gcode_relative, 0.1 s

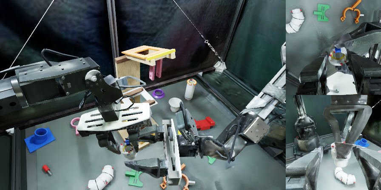R 12 109 232, 41 91 1, 91 -41 -1, 54. L 20 111 234, -11 -23 -97, -40 -88 26, 34. Camera -225 189 633, 67 -32 -67, -42 -91 1

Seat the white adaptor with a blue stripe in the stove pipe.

T1 G91 G1 X0.0 Y0.0 Z0.0 A0.0 B0.0 C0.0 S55.3
T2 G91 G1 X0.0 Y0.0 Z0.0 A0.0 B0.0 C0.0 S0.0
